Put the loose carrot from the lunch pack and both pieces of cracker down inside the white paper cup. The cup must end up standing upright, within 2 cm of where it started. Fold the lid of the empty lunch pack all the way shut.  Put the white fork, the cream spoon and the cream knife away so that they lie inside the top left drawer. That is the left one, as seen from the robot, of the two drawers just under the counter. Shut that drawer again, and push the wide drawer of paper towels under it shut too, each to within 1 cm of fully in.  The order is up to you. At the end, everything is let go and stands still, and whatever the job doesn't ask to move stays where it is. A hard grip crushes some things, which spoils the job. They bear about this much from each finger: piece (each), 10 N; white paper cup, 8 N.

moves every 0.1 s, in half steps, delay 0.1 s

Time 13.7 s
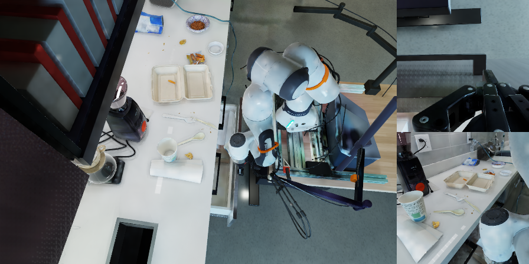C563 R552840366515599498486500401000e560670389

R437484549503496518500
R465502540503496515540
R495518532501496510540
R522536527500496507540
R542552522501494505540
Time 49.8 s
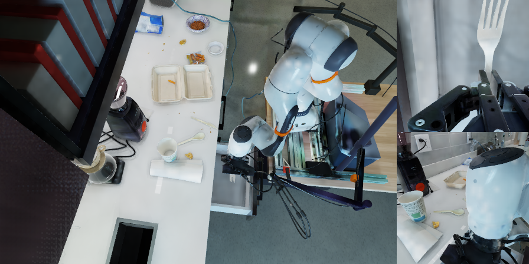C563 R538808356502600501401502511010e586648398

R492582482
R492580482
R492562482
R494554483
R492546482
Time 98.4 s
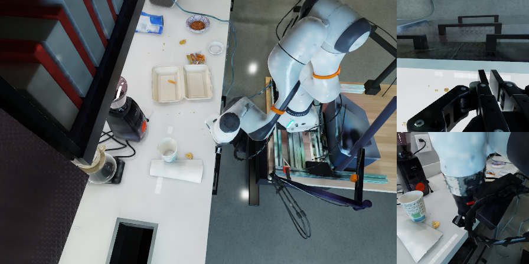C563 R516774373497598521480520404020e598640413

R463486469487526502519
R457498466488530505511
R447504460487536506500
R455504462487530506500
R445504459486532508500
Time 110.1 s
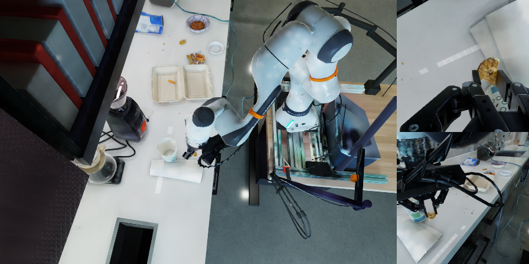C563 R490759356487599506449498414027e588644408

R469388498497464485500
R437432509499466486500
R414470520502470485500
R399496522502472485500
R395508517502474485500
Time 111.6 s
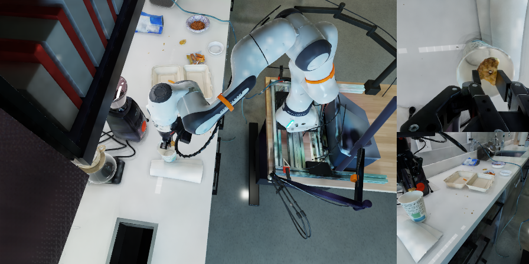C563 R465747360497600500481499402027e575651406

R476512505502494492500
R481510505502494492500
R484506504501496494500
R487504506501498494500
R490502506501498494500
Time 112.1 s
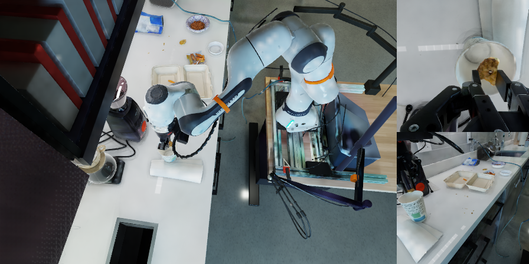C563 R463748360497600500483499401027e572652405

R490502506500498493500
R491502504500498493500
R491502504
R493502500
R495502497
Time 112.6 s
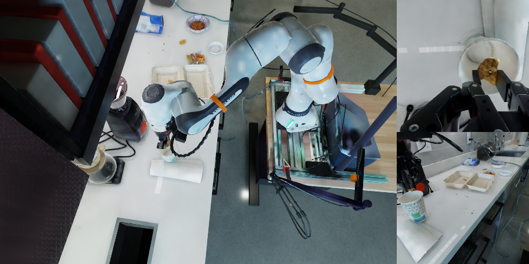C563 R462748361500600500484500401027e571653405

R500500496
R502498497
R503498499
hold
R503498502
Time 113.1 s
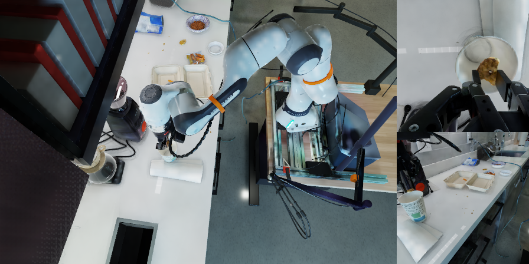C563 R462748361501600500484500401027e569654405

R503498502
R503498502
R503498502
R503498502
R503498502
R503500502
R503498502
R503500502
R503500502
R503500502
R503500502
R504516498
R505534491
R505548491
R500556488
R494556487
R489552487
R486546487
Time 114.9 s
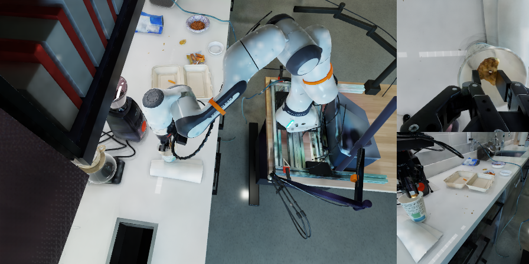C563 R464755361502600500484501401027e569655405

R485534486
R485530486
R485530486
R485532486
R485534486
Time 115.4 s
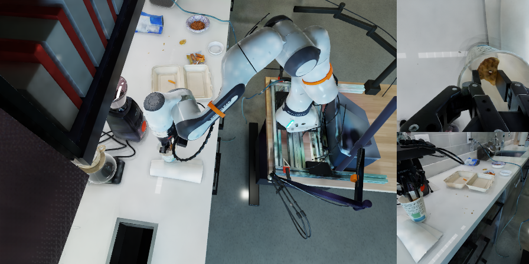C563 R464759361502600500484501401027e568656405

R485534486
R486528487
R486522487
R486516487
R486514487
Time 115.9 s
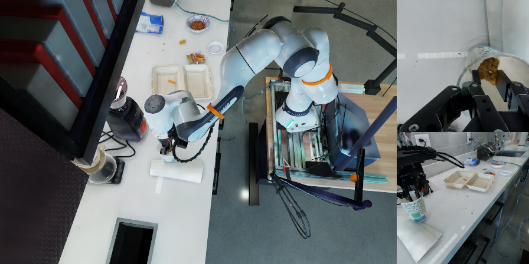C563 R464762361502600500485501401027e567656404

R486514487
R488514488
R492510493
R495506497
R496500500
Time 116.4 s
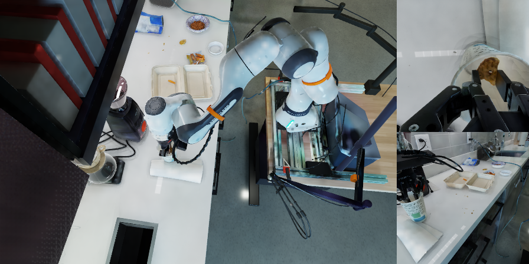C563 R463764359501600499484499401027e567657404

R497496501
R497496501
R497496501
R497496501
R497496501
R497496501
R499496502
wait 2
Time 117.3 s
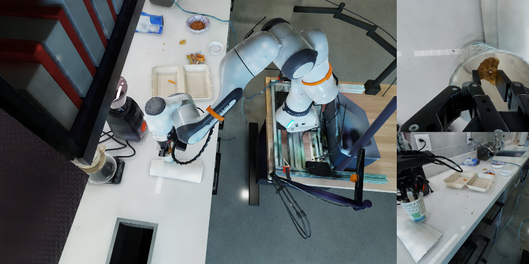C563 R462763359500600499484499401027e566657404

hold
hold
R502500501503500499506
R502500501503500499506
hold
hold
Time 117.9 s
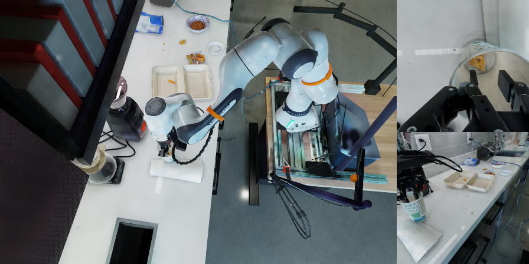C563 R462763359500600500484500401033e566657404

hold
hold
hold
hold
hold
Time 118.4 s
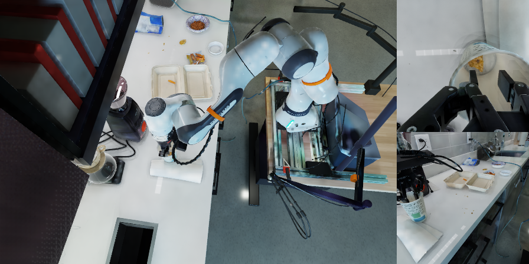C563 R462763359500600500484500401033e567657404

hold
R499468502
R497434501
R500412521500498500500
R503402539
R509430568499492502517
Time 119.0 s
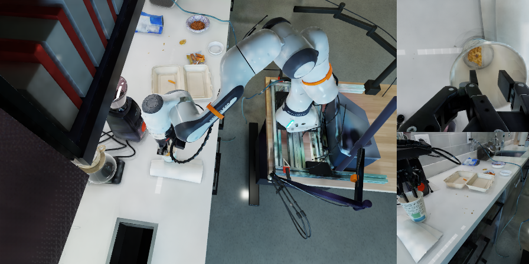C563 R461754360500600501484501401033e568656405

R512462590497488501517
R517490605498486499514
R523506583498488499505
R525510580498488499500
R525508580497486501500
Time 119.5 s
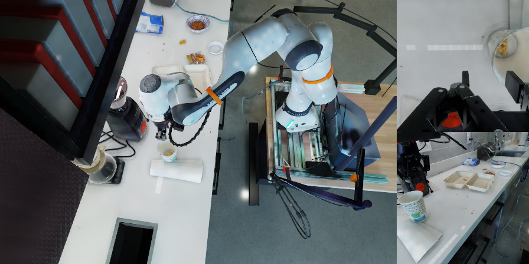C563 R460750374501600502487502401050e570653409

R524508590496484502500
R522504573495488504500
R520504577494488506500
R522504578494486506500
R520506588494484506500
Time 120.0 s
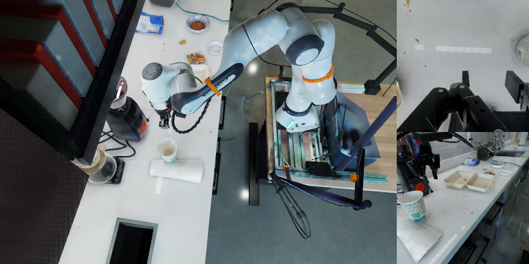C563 R462751389503600503493503400050e572651413

R520506569494488506500
R519506571494488506500
R519506574494486506500
R518508585494486506500
R516504567494488506500
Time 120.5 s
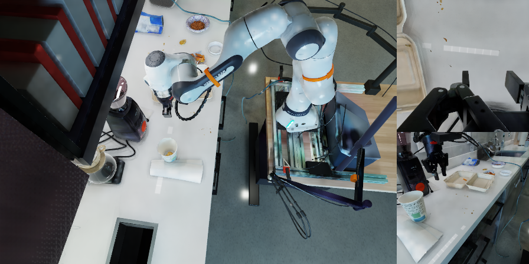C563 R463753405503600503499503400050e574649417

R517506570494488506500
R518506573492486507500
R517508582492486507500
R516506565492488507500
R516504565492488507500
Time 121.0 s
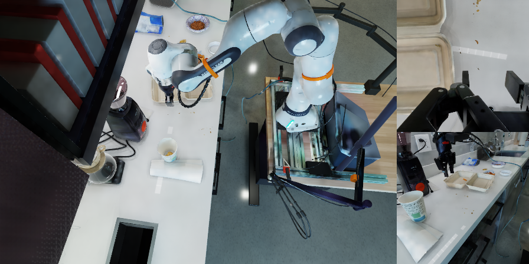C563 R464754421504600504505504400050e575648421

R516504567492488507500
R516506576492488507500
R514506559492490509500
R515506562492490509500
R516506565490488508500
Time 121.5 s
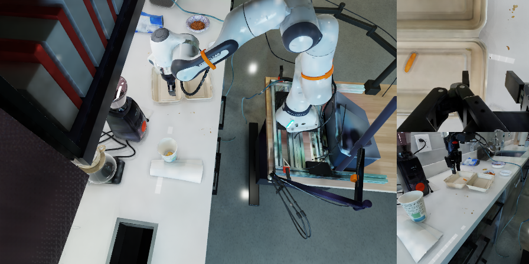C563 R465755435504600504510504401050e576648424

R516506576492486507500
R511504560492488507500
R511506564493490508500
R508510565492488509500
R508512577492486509500
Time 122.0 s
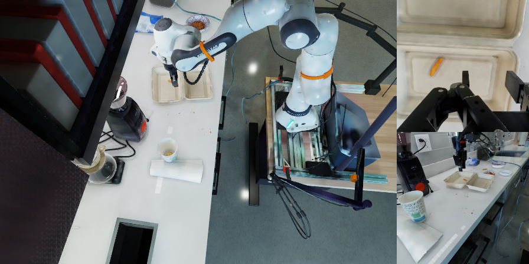C563 R467756449504600504515503401050e576648428

R507512560492490509500
R504514565493490508500
R502516568493488508500
R500520579493486508500
R496518562493490508500
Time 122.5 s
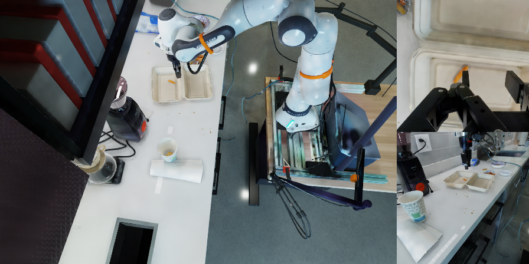C563 R470757463504600503521502402050e576648431

R493516568493490508500
R487514574495488509500
R486514584495486509500
R484512567495490509500
R485514573495490509500
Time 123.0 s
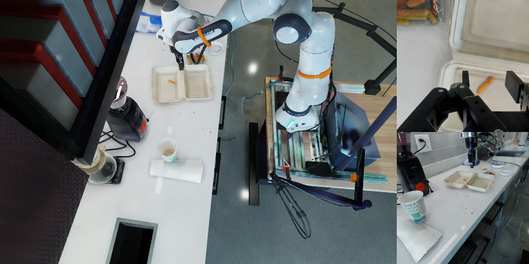C563 R472759477504600503526501403050e574650435

R485514577495488509500
R486514587495486509500
R485512570495490509500
R485514573495490509500
R486514575495488509500
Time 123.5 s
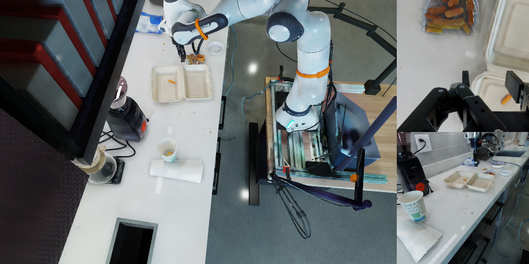C563 R473760491503600503531501405050e571652439

R488514588496488507500
R488512572494490506500
R489512575494490506500
R490512577494488506500
R492512586494486506500
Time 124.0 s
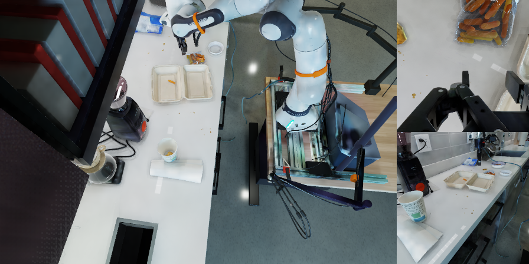C563 R473762506502600503536502407050e568656445

R491510567493490505500
R491512571493490505500
R491512576493488505500
R491512587494486506500
R489512570494490506500
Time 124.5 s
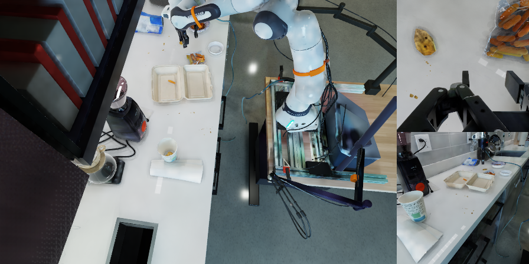C563 R474763520503600503541502409050e565661451

R490512573494490506500
R488514576493488505500
R486514580492486507500
R486512568493488508500
R486520559493490508500
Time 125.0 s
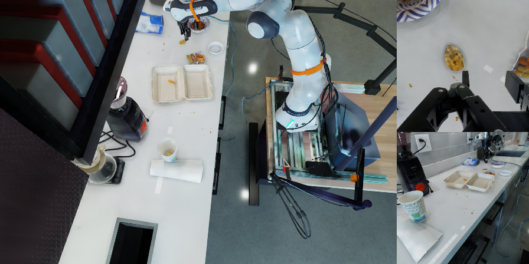C563 R475764535503600503546501411050e562667457

R484522546493490508500
R482522538493490508500
R483520534493490508500
R486518529493492508500
R486514524493494508500
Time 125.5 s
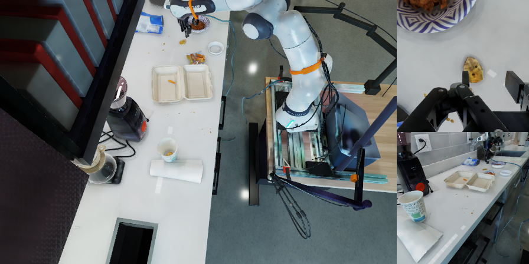C563 R475768542504600504549501413050e560672462

R487512522492494509500
R486512520492494509500
R489512519492494509500
R489512519493494508500
R488508512493494508500
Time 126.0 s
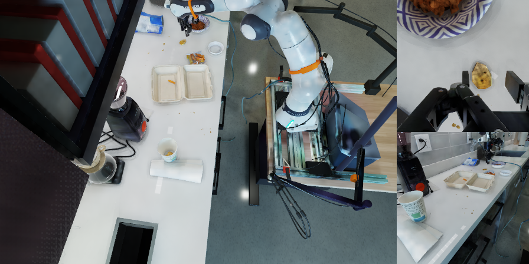C563 R476770546504600503551501414050e560675464

R487506506493496508500
R487504502493496508500
R487502502493496508500
R490502501493496508500
R490502501493496508500
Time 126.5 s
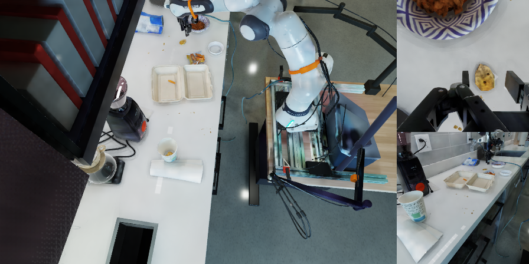C563 R475770546504600503552501414050e559677465

R494502503493498508500
R496502502496500507500
hold
hold
R495500497
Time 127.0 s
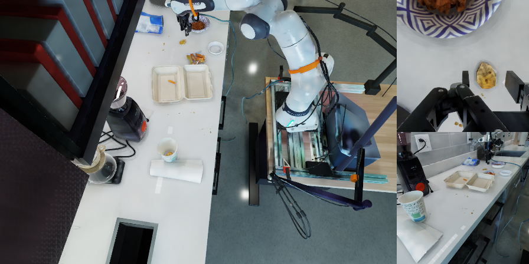C563 R474770547500600500552500415050e560677467

R497500498
hold
hold
hold
hold
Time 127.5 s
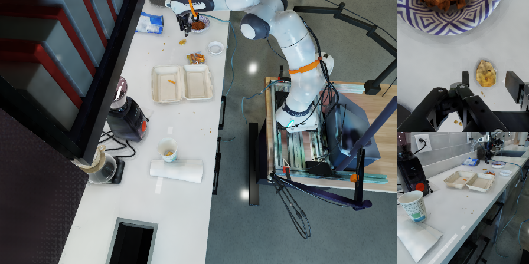C563 R474770547499600500552500415050e560677467

hold
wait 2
R504502498
R495518485501496498500
R487532474501494498500
R486532473501492498500
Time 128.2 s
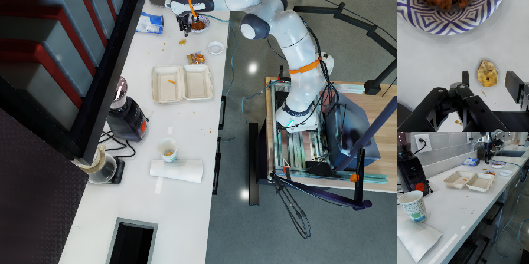C563 R473772546499600500553501415050e560678467

R486536476501492498500
R488536481501494498500
R493528492
R497528498
R497526501
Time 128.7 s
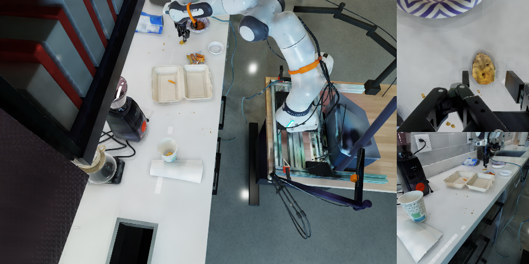C563 R471778542500600500555500416050e558678465

R499522502
R497520501
R497520501
R499520502
R499518502
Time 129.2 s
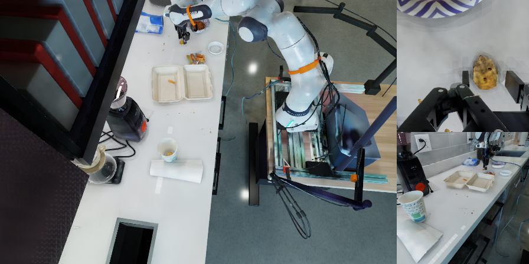C563 R471781542500600500555500416050e558680466

R499516502
R499514502
R498510503
R498508503
R498508503
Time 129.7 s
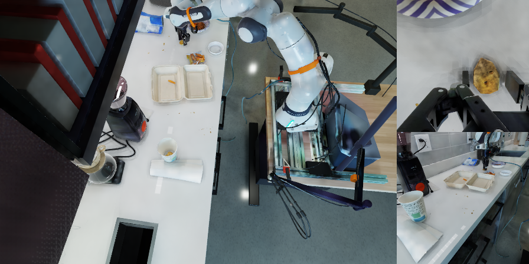C563 R471783542500600500555500416050e557680466

R498508503
R498506503
R498506503
R498506503
R498506503
R498506503
R498506503
R498506503
R498506503
R498506503
R498506503
R498500503
R498494503
R498494503
R498494503
R498494503500498500482
R500494504500498500482
R500494504500498500486
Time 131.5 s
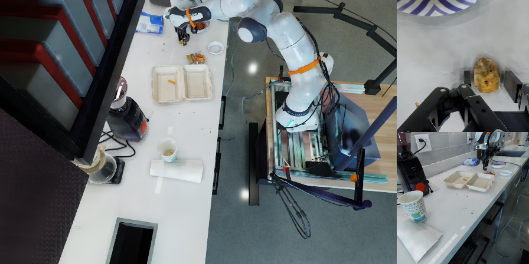C563 R470783542500600500556501417037e557681466

R502498504501498498495
hold
hold
hold
hold
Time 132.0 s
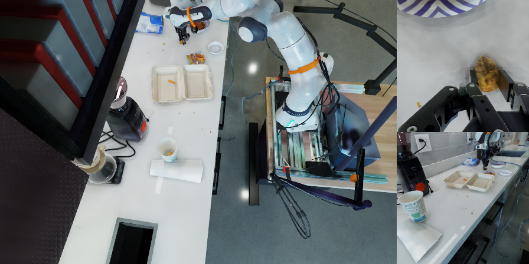C563 R471783542500600501556501417032e558680466

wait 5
R501480498
R501462498
R501446498
R505436496
R506448494
R508466493
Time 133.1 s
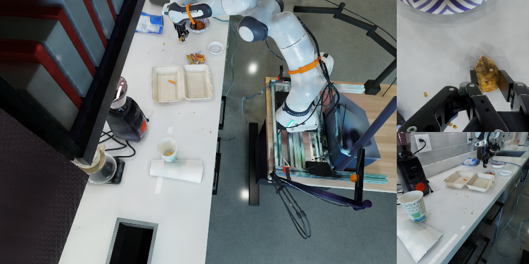C563 R470776543500600501557501418032e558680466

R510482494
R510492494
R510496494
R510496494
R507496495
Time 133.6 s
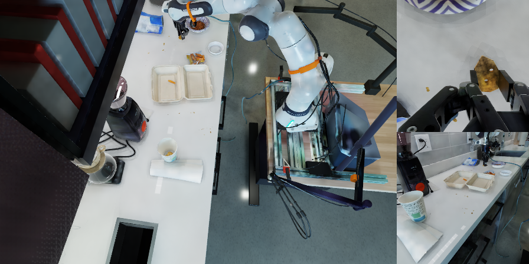C563 R470774543500600501557501418032e559678466

R507494495
R506496494
R506496494
R503500495
R503502495
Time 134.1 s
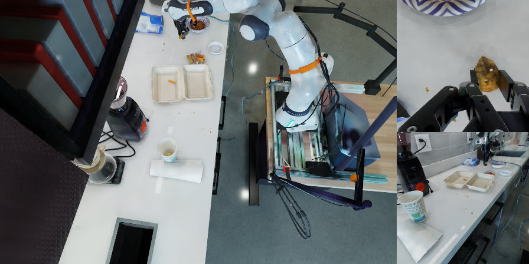C563 R470773542500600501557501418032e559678466

hold
hold
hold
hold
R498500503
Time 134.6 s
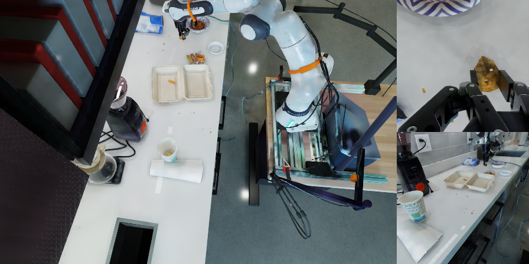C563 R471773542501600501556500417032e559677465

R498500503
R498500503
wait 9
R498462499500506500500
R498424499500512500500
R499384481498520499500
R502356462497524498500
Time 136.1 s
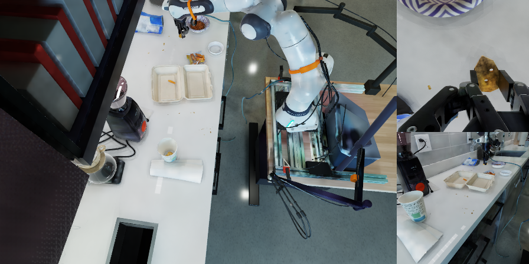C563 R470767542499600502552502415032e561674464

R501378436497524498500
R501410415498522496500
R502446402499522495500
R509478417497516494500
R513494415497514494500
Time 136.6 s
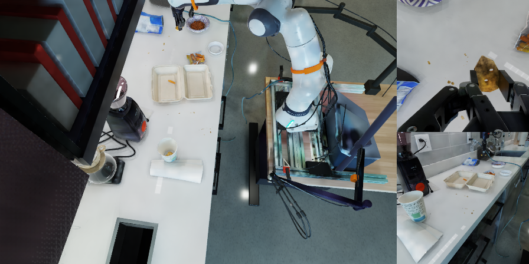C563 R468749530498600501540502408032e565665458

R515500414497514494500
R513500406498516496500
R509498424501512498500
R507496421501512498500
R507496416501514498500
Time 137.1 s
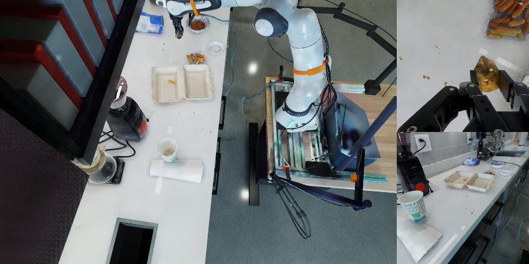C563 R468749516500600500533500406032e567660452

R507498409500516500500
R506498427502512501500
R507496425502512501500
R506496422503514499500
R505496412503516499500
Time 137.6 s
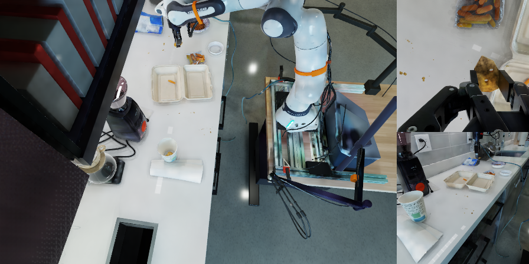C563 R468749500500600500525500403032e571654445

R505496429503512499500
R504496426502512501500
R504496426500514500500
R502496418500516500500
R502496434502514501500
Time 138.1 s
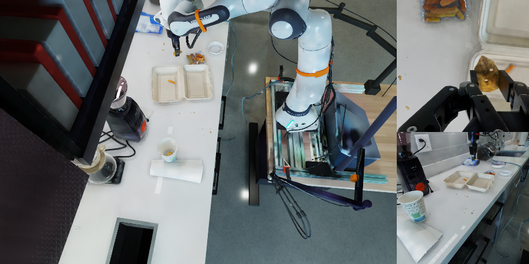C563 R467749484501600499518499402032e574651440

R501496431502514501500
R501496427502514501500
R500496417502516501500
R500494433502514501500
R501494431502514501500
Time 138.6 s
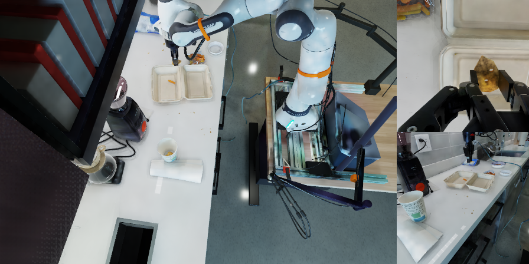C563 R467749470500600500511500401032e576648436

R499494430502516501500
R498496420502516501500
R498496436500514500500
R497496433500514500500
R496496431500514500500
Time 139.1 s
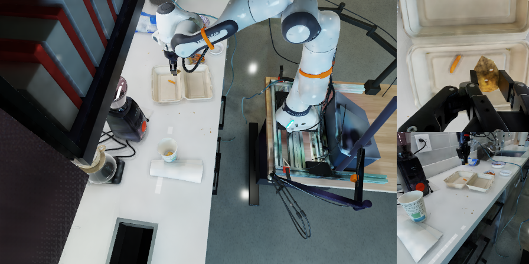C563 R466749454500600500503500400032e579647431

R495496421502516501500
R496494435502514501500
R495494432502514501500
R495494430502516501500
R494494420502516501500
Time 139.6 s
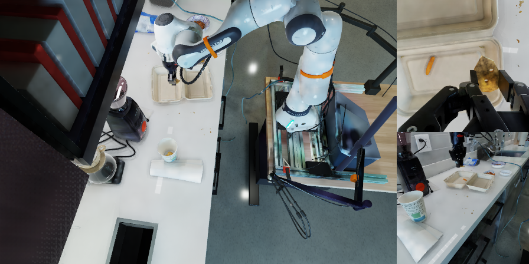C563 R466749439500600500495500400032e579646428

R495496437500514500500
R494496434500514500500
R494496431500516500500
R493496422500516500500
R493496436500514500500
